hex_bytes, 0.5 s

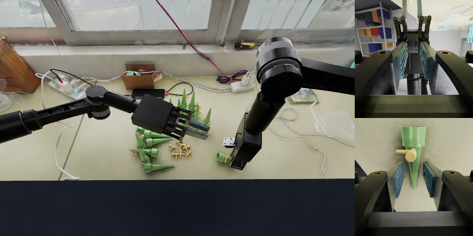R 196 519 183, 8 100 -2, 30 0 95, 29. L 76 397 225, 94 15 -31, 32 -3 95, 19. Base. Head 0 56. Camera 543, 0 82 57, 100 0 0

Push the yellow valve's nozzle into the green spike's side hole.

76E81158680D805803A53800800800800800800C10800800800800800
